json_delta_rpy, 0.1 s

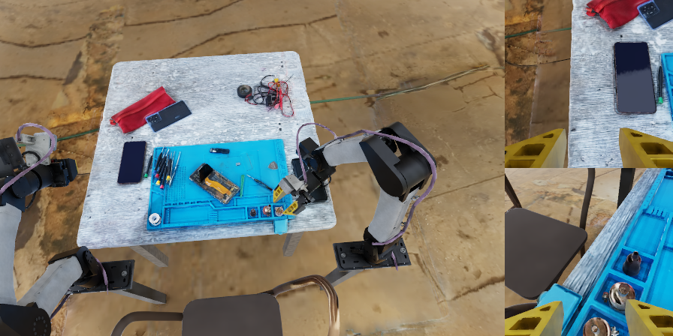R 154 -150 64, -46 78 -42, 87 50 -2, 42. L 254 435 215, 69 0 -72, 0 -100 0, 35. Camera -168 -43 896, 48 -3 -88, -8 -100 -1

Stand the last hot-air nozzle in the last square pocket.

{"right": {"position": {"x": -0.1, "y": 0.6, "z": 10.1}, "rotation": {"roll": -2.4, "pitch": -1.5, "yaw": 0.2}, "grip": 0.57}}
